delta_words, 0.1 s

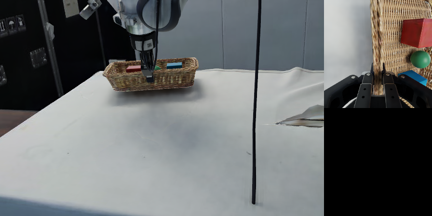R -65 317 1023, 2 94 33, 5 -33 94, 13. Camera 388, -4 38 92, 100 9 0

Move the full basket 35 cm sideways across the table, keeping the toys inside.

R up 2 away 1 tipaway 0 close 13
